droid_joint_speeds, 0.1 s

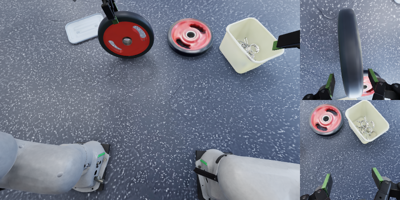R joints -4 -64 -8 -160 -4 127 -6, 350 -371 414, 51 -1 -86, -1 -100 1, 87. L joints -3 11 -4 -105 -9 118 -103, 610 195 287, 2 -16 -99, 98 19 -1, 75. Camera 70 -12 717, 33 5 -94, 7 -100 -3

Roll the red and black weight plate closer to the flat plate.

[0.00, 0.00, 0.00, 0.00, 0.00, 0.00, 0.00, 0.00, 0.23, -0.07, 0.07, -0.25, -0.36, 0.15, 0.54, 0.15]
